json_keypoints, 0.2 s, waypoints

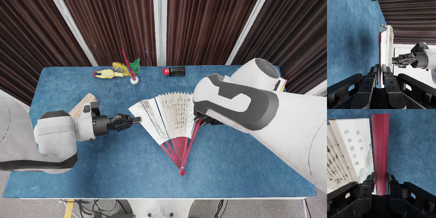R 492 -122 102, -8 32 -95, -37 -89 -26, 21. L 475 123 103, 28 -93 -21, 7 -20 98, 7. Camera 242 1 779, 39 3 -92, 6 -100 -1
{"right": {"points": [501.8, -160.3, 215.6, 499.2, -104.2, 107.7, 484.1, -140.7, 96.8]}, "left": {"points": [441.2, 235.1, 128.8, 476.2, 120.2, 116.6, 474.3, 125.6, 90.1]}}

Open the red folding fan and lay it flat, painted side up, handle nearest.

{"right": {"points": [484.6, -186.1, 214.7, 484.1, -139.1, 103.8, 474.1, -155.6, 98.7]}, "left": {"points": [419.0, 244.8, 131.9, 462.7, 133.8, 115.5, 461.1, 137.9, 95.7]}}
